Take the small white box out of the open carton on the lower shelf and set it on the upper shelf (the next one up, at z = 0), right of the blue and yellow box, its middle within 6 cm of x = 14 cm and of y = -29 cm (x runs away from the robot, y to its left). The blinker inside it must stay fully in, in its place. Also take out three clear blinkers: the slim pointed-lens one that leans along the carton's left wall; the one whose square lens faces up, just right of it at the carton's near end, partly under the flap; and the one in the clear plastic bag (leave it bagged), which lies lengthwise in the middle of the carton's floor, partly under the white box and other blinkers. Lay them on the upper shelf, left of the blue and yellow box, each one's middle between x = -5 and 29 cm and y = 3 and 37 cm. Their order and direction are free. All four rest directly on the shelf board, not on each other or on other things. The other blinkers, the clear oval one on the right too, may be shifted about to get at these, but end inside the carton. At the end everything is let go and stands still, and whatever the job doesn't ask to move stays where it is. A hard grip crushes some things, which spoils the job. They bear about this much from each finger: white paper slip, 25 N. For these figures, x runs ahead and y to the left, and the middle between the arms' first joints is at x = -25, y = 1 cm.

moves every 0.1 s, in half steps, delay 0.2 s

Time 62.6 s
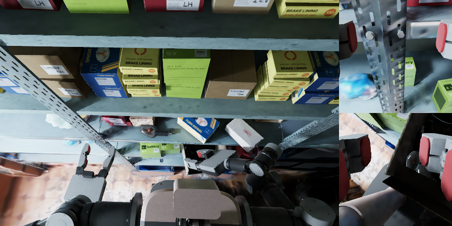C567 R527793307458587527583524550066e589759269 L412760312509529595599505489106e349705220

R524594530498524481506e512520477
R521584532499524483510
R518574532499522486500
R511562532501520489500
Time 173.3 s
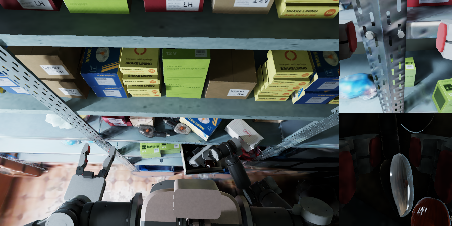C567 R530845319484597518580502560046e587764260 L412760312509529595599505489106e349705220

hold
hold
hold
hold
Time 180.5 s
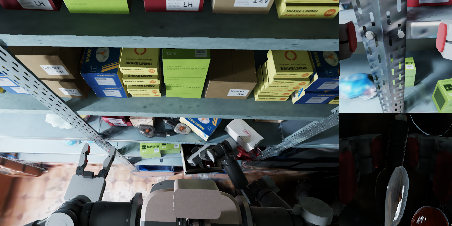C567 R529846323487597522581497558042e584763261 L412760312509529595599505489106e349705220

hold
hold
R500500500500500500509
R500500500500500500505
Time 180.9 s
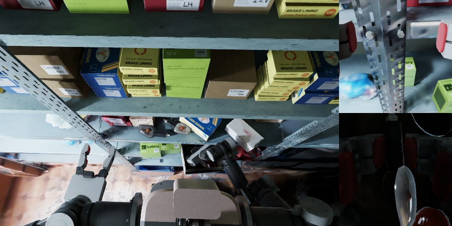C567 R529846323488597522581497558037e584762261 L412760312509529595599505489106e349705220

hold
hold
R500500500502500499509
R500500500500500500506
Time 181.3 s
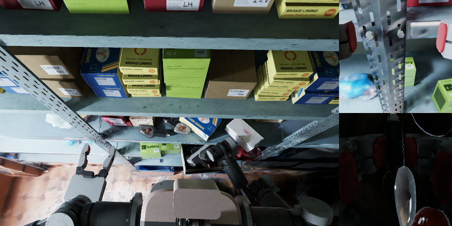C567 R529846323488597522581497558036e584762261 L412760312509529595599505489106e349705220

hold
hold
R500500500502500499506
R500500500500500500507
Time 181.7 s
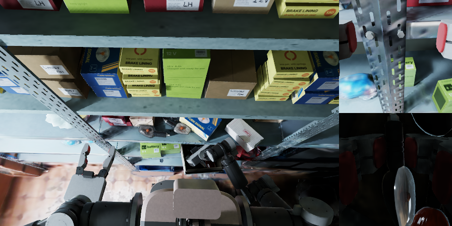C567 R529846323488597522581496558035e584762261 L412760312509529595599505489106e349705220

hold
hold
R500500500500500500505
R500500500500500500509
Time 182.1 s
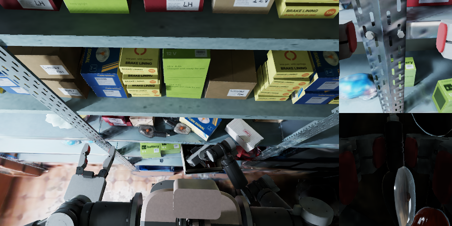C567 R529846323488597522581497558034e584762261 L412760312509529595599505489106e349705220

hold
hold
hold
R500500500500500500510
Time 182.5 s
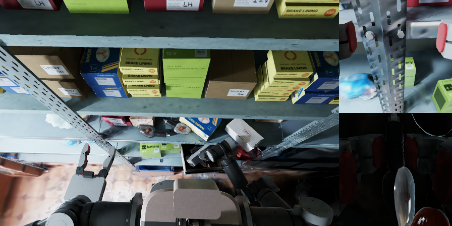C567 R529846323488597522581497558029e584762261 L412760312509529595599505489106e349705220

hold
hold
R500500500500500500505
R500500500500500500507
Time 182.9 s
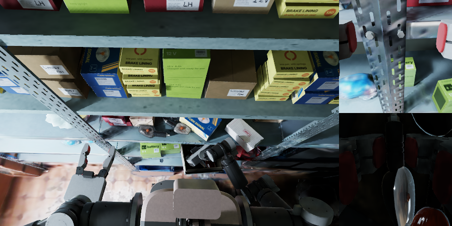C567 R529846323488597522581497558032e584762261 L412760312509529595599505489106e349705220

hold
hold
R500500500500500500505
R500500500500500500508
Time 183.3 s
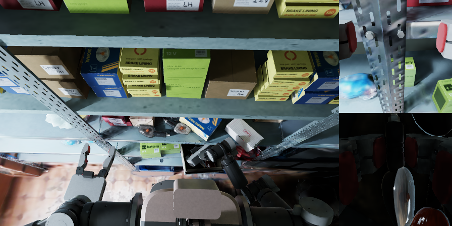C567 R529846323488597522581497558031e584762261 L412760312509529595599505489106e349705220

hold
hold
R500500500500500500505
R500500500500500500507
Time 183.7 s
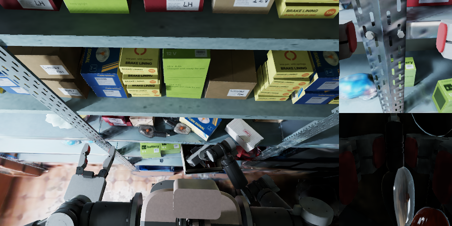C567 R529846323488597522581497558031e584762261 L412760312509529595599505489106e349705220

hold
hold
hold
R500500500500500500509
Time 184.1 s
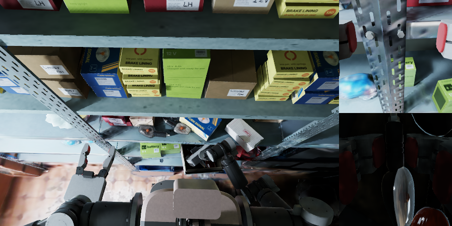C567 R529846323488597522581497558028e584762261 L412760312509529595599505489106e349705220

R500502500502502499500
R500502500503502497495
R500502500502500499494
R500504500502500499500
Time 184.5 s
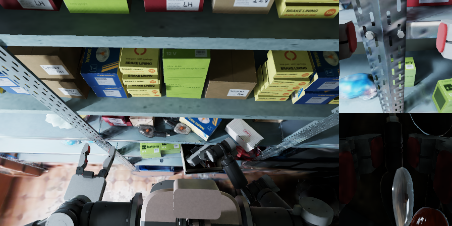C567 R529847323489597523581496558028e584763261 L412760312509529595599505489106e349705220

hold
R499504498503502497500
hold
hold
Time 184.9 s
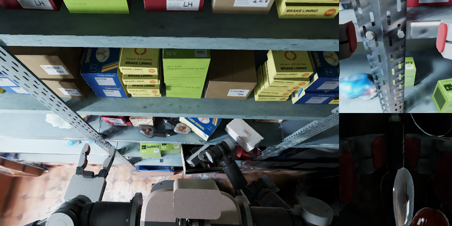C567 R529847323490597524582494557025e584763260 L412760312509529595599505489106e349705220

R500502500501500502496
hold
R500502500500500500505
hold
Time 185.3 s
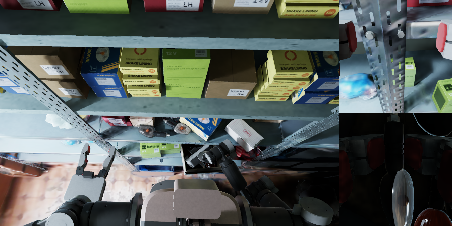C567 R528847322489596524582495558018e583763259 L412760312509529595599505489106e349705220

hold
hold
hold
hold
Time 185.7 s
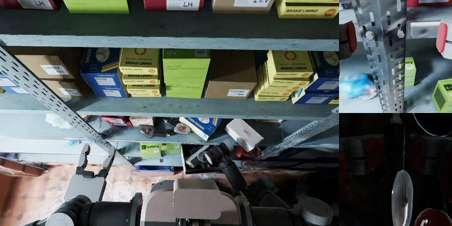C567 R528847322489596524582494558018e583763259 L412760312509529595599505489106e349705220

R504492505498508501500
R503484507500514503500
R504478512504516505500
R507476515505520506500
R508476517508524507500
R508474517511524507500
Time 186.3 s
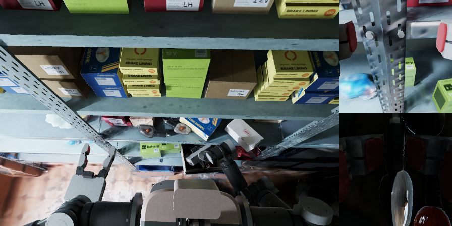C567 R529843325489595528588496547018e583763258 L412760312509529595599505489106e349705220

R508470509509518505500
R508468507505514503500
R506466508505514503500
R505466506507514505500
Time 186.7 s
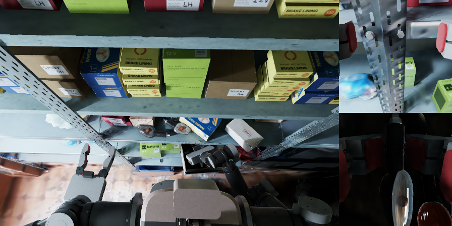C567 R531837328490593535594497533018e583764255 L412760312509529595599505489106e349705220

R503480503504508505500
R501494502
R500500500
hold
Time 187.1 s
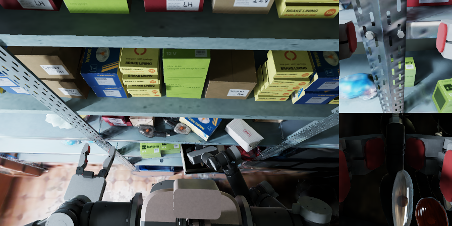C567 R532832329491592538596499527018e583765254 L412760312509529595599505489106e349705220

hold
R501482502503502497500
R503464503506504498500
R502456496504504499500
R502452490503504500500
R500450487505496506500
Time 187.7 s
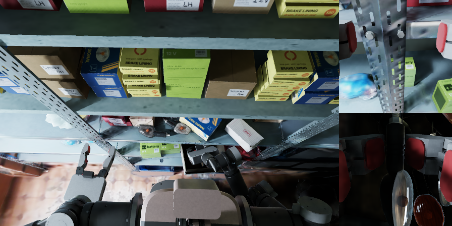C567 R533827328493591540597497524018e582764254 L412760312509529595599505489106e349705220

R499452486509488511500
R499458483511482517500
R495460481512476521500
R494462479513474520500
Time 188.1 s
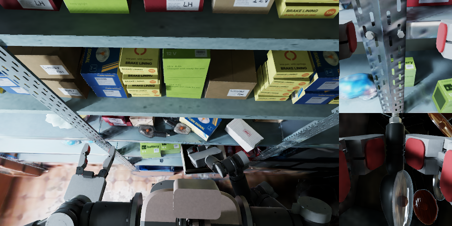C567 R532816325481587545595504532018e586766252 L412760312509529595599505489106e349705220

R491462479512474518500
R488462476511472517500
R482460474511470517500
R479460473511470517500
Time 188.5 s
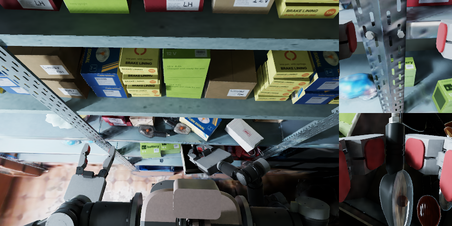C567 R528806319456578546582514555018e600771245 L412760312509529595599505489106e349705220

R473456473513470516500
R466454471511470514500
R461454470510468512500
R452450469512468511500
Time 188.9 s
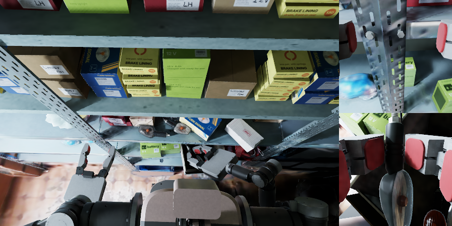C567 R522797313439569541567517572018e608772243 L412760312509529595599505489106e349705220

R445446470510468510500
R436442472512468508500
R430440477512470508500
R426440478511472507500
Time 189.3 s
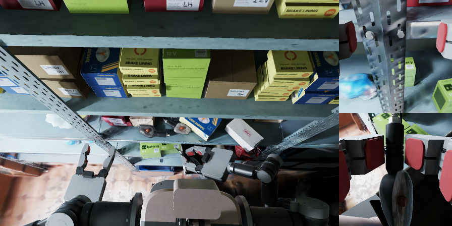C567 R511786308426561530547514587018e608771249 L412760312509529595599505489106e349705220

R424438482509474505500e461474567
R419436485511478504500e456468566
R418436491511480504500
R419436498511484504500
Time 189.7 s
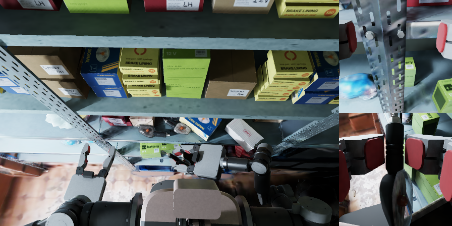C567 R494773304419556519528509595018e600766261 L412760312509529595599505489106e349705220

R421436504511490504500
R421434510512492506500
R422434514512494506500
R427436520514500504500
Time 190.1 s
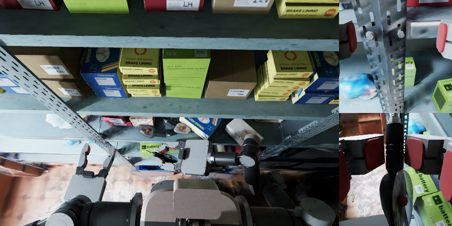C567 R477759305416552516520502598018e588758271 L412760312509529595599505489106e349705220

R428436525515502506500
R431438529516504507500
R435440534515508506500
R447448530514508504500
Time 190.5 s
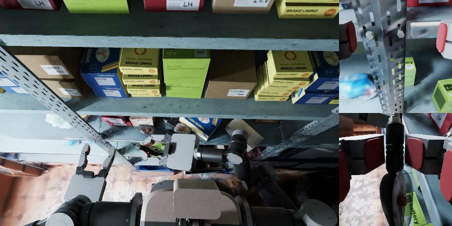C567 R461745311414546523522492597018e579750275 L412760312509529595599505489106e349705220

R455454531514508504500
R462460526512508506500
R466466525511508504500
R469480525508508504500
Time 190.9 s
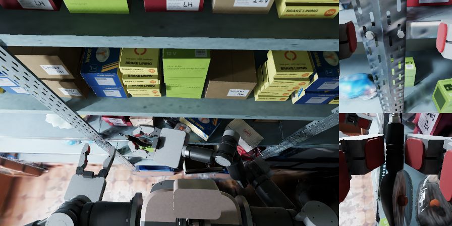C567 R451735318414539533528483594018e572744276 L412760312509529595599505489106e349705220

R469486522507506502500
R468506521
R467516519
R469522519
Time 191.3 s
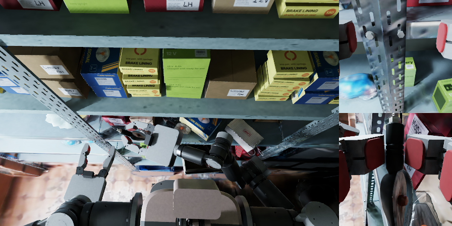C567 R444732323415536539533479592018e569742275 L412760312509529595599505489106e349705220

R469522519e489502486
R477526513e490506485
R483524508
R486524508
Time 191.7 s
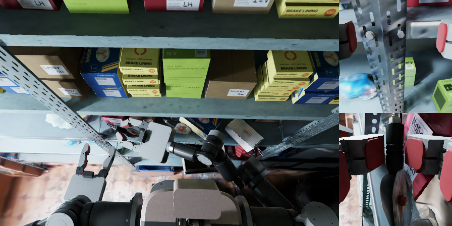C567 R438737328415537539533479592018e567741273 L412760312509529595599505489106e349705220

R488524507
R493514503
R497506500
hold
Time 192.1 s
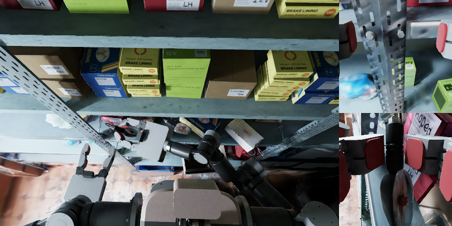C567 R436741329415536539533479592018e567742272 L412760312509529595599505489106e349705220

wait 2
R498502501
hold
R498504501
R498506501
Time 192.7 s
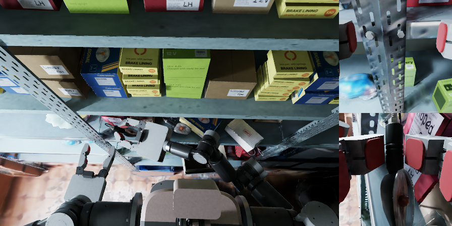C567 R436741329415536539533478592018e567742272 L412760312509529595599505489106e349705220

R498506501
R498504501
R497502500
R497504500
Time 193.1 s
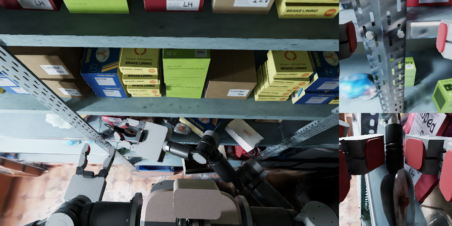C567 R435742329415536539533478592018e567743272 L412760312509529595599505489106e349705220

R498506501
R498504501
R497504503
R497504503
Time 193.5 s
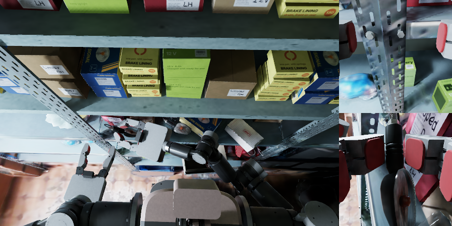C567 R435743329415536539533478592018e566743272 L412760312509529595599505489106e349705220

R498506501
R498504501
R498504501
R497504500
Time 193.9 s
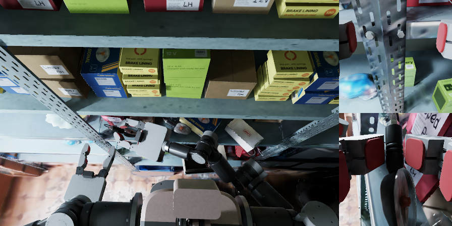C567 R435744329415536539533479592018e566743271 L412760312509529595599505489106e349705220

R497506500
R498506501
R498506501
R498504501
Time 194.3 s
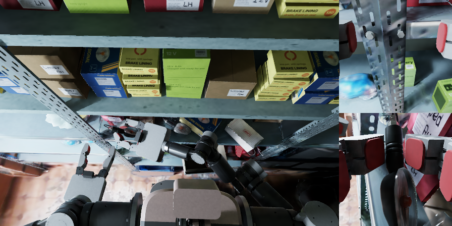C567 R434744329415536539533478592018e566743271 L412760312509529595599505489106e349705220

R498504501
R498504501
R497504503
R497504503
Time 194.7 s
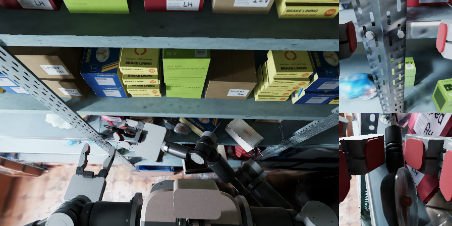C567 R434745330415536539533479592018e566743271 L412760312509529595599505489106e349705220

R497506500
R497506500
R498504501
R498502501
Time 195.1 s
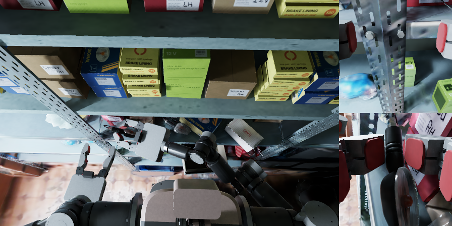C567 R433746330415536539533479592018e566744271 L412760312509529595599505489106e349705220

R497504500
R498506501
R498504501
R498504501
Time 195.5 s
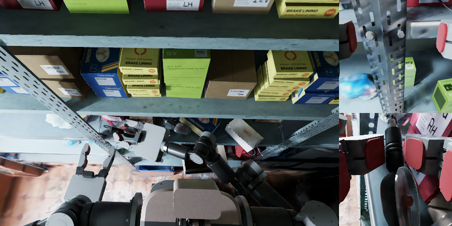C567 R433747330415536539533478592018e566744271 L412760312509529595599505489106e349705220

R497506500
R498506501
R498504501
hold
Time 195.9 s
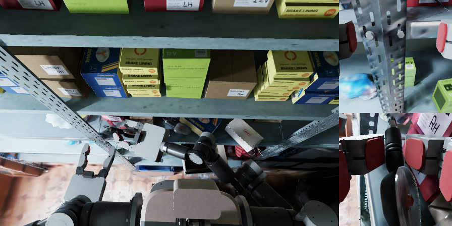C567 R433748330415536539533478592018e566744270 L412760312509529595599505489106e349705220

hold
hold
hold
R500502500500500500507
R499504498500500500507
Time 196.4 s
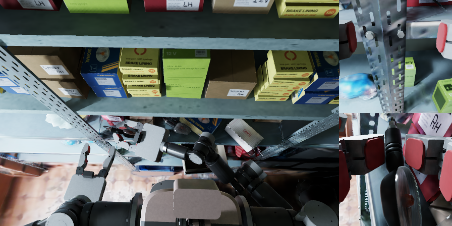C567 R433748330415536539533479592018e566744270 L412760312509529595599505489106e349705220

R499504498500500500505
R499502498500500500505
R499502498500500500518
R500502500500500500518
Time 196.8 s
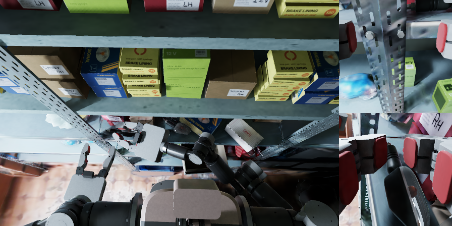C567 R432749330415536539533478592025e566744270 L412760312509529595599505489106e349705220

hold
hold
hold
hold
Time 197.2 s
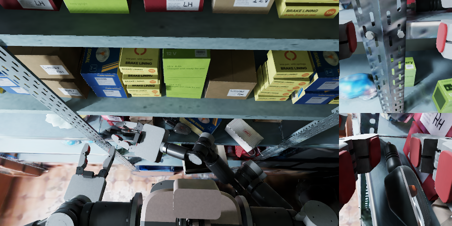C567 R432749330415536539533479592040e566744270 L412760312509529595599505489106e349705220

R500500500500500500507
R500498500501500502506
hold
hold
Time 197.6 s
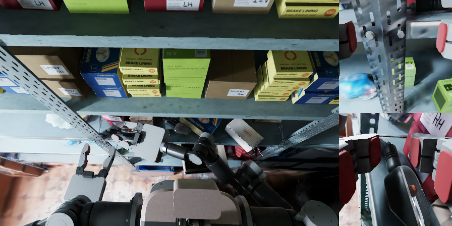C567 R432749330415536539533479592038e566745270 L412760312509529595599505489106e349705220

R500500500500500500509
hold
hold
hold
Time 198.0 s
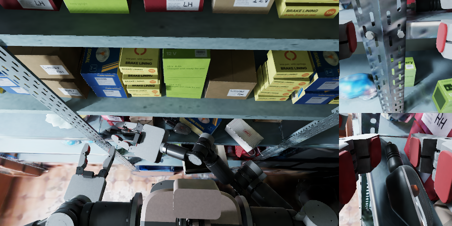C567 R432749329415536539533479592037e566745270 L412760312509529595599505489106e349705220

R500500500500500500509
hold
hold
R500500500500500500507
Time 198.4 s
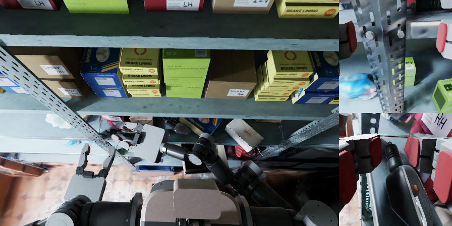C567 R432749329415536539533479592033e566745270 L412760312509529595599505489106e349705220

hold
hold
R500500500500500500505
R500500500500500500506
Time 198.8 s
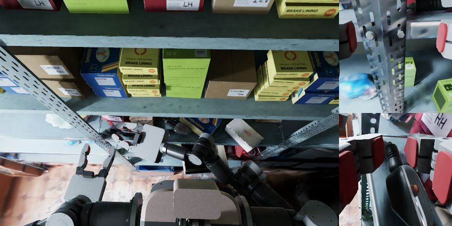C567 R432749329415536539533479592040e566745270 L412760312509529595599505489106e349705220

hold
hold
R500500500500500500508
hold
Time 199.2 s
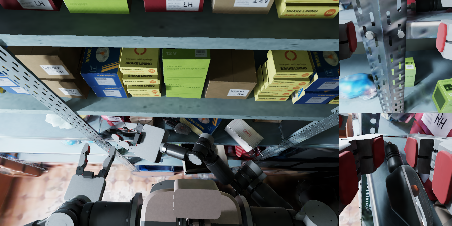C567 R432749329415536539533479592044e566745270 L412760312509529595599505489106e349705220

hold
hold
R500500500500500500507
hold
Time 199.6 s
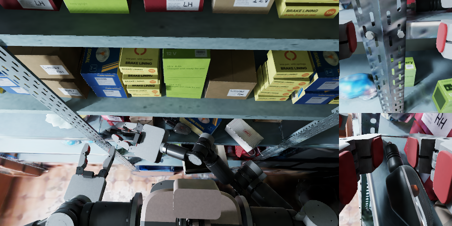C567 R432749329415536539533479592044e566745270 L412760312509529595599505489106e349705220

hold
R500500500500500500507
R500500500500500500505
hold
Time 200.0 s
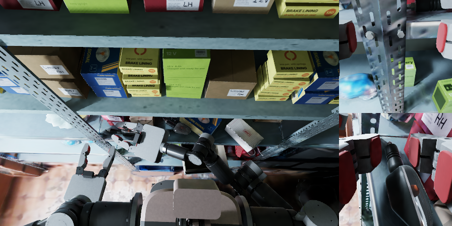C567 R432749329415536539533479592044e566745270 L412760312509529595599505489106e349705220

hold
R500500500500500500508
hold
hold
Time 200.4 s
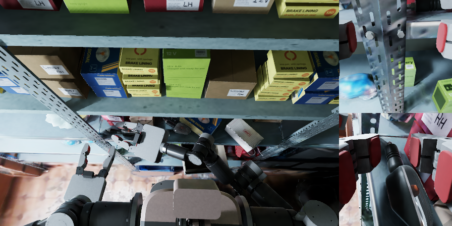C567 R432749329415536539533479592043e566745270 L412760312509529595599505489106e349705220

R500500500500500500505
R500500500500500500506
hold
hold
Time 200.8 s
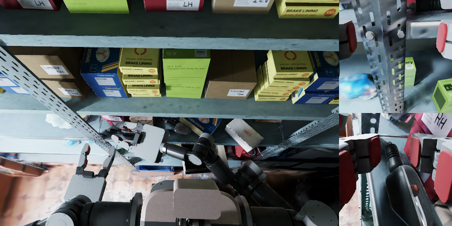C567 R432749329415536539533479592035e566745270 L412760312509529595599505489106e349705220

R500500500500500500511
hold
hold
R500500500500500500505
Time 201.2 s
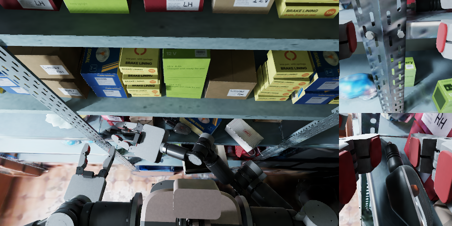C567 R432749329415536539533479592035e566745270 L412760312509529595599505489106e349705220

R500500500500500500506
hold
hold
R500500500500500500509
